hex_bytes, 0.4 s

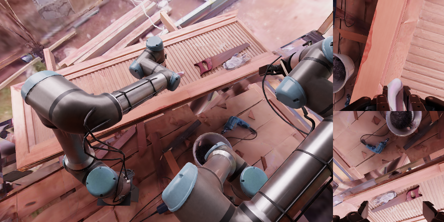R 409 579 480, 3 87 49, -100 1 4, 88. L -39 876 651, 7 100 2, -66 3 75, 28. Camera 1491, -1 88 48, 100 2 0

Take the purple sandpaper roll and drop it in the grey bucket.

8008008008008008000003FC36B6A784C7ADD10FFF
